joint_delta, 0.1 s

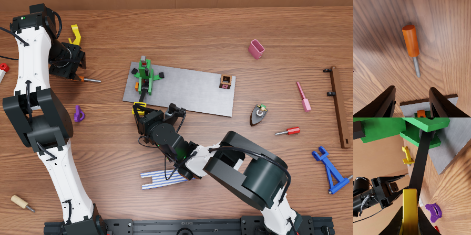R joints 54 121 48 59 15 107, 340 138 83, 76 61 -23, -32 5 -95, 11. L joints 12 140 130 -80 12 -58, 469 319 76, 3 -21 -98, 94 -32 9, 35. Camera 27 32 912, 33 -1 -95, -2 -100 0

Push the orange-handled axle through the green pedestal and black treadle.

R500500500500500500489 L450443545456466583501
